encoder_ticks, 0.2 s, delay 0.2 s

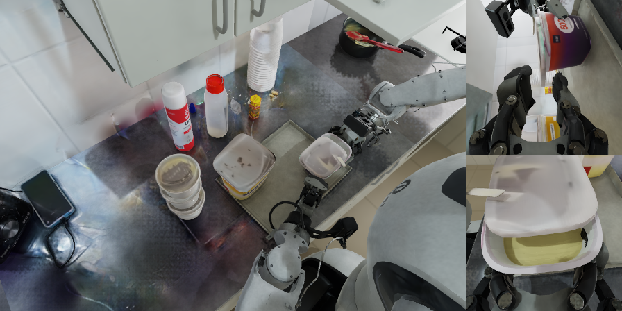R joints 6 -11 -37 -106 -51 -39 -27, 310 -178 45, 10 92 -38, 99 -11 0, 86. L joints 57 -38 -14 -122 146 8 0, 272 -47 96, 31 -95 -10, -1 10 -99, 25. Camera 169 358 820, 37 -37 -85, -69 -72 1
2115,1923,1626,847,1467,1606,1746,86,2691,1610,1884,663,3707,2139,2053,25

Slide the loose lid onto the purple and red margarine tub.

2115,1923,1626,847,1467,1606,1746,81,2641,1571,1858,754,3652,2147,2127,0
